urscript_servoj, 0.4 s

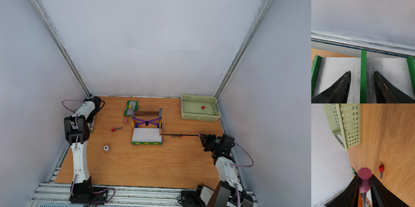R joints -26 69 30 -4 -37 72, 322 -348 122, 79 29 -54, -57 1 -82, 16. L joints 9 144 120 -69 -45 -92, 450 498 47, -14 70 -70, 98 18 -3, 35. Camera -51 -64 895, 63 2 -77, 3 -100 0
servoj([-0.4537, 1.1998, 0.5252, -0.0690, -0.6519, 1.2545]) # right
rq_move(212) # right
servoj([0.1562, 2.5062, 2.0989, -1.2122, -0.7941, -1.6099]) # left
rq_move(159) # left

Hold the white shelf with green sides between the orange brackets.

rq_move(255) # right
servoj([0.1605, 2.4832, 2.0701, -1.1744, -0.7863, -1.6019]) # left
rq_move(162) # left
